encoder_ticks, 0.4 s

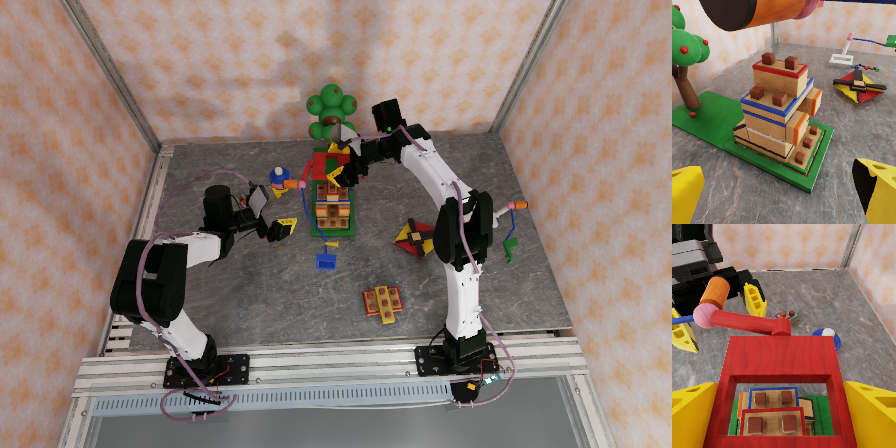R joints 18 122 115 -46 -55 -49, 447 -19 227, 8 89 -46, 100 -8 2, 78. L joints -6 97 42 31 52 19, 376 112 139, 43 -87 -24, -89 -45 0, 92. Camera -175 4 956, 52 -3 -85, -5 -100 0
2247,3431,3355,1530,1423,1493,78,1978,3146,2524,2405,2636,2260,92

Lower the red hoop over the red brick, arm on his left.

2246,3442,3334,1507,1411,1451,36,1978,3146,2524,2405,2636,2260,93
